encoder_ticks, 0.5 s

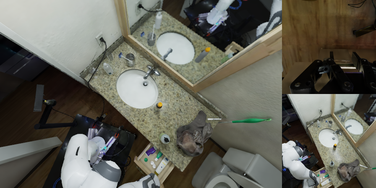R joints -77 33 -22 -130 40 156 -112, 505 -116 -97, 3 6 -100, -93 38 0, 46. Camera 293 329 1001, -8 22 -97, 94 34 0
1171,2419,1793,572,2504,3821,774,46

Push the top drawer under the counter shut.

1124,2418,1892,604,2618,3803,715,46
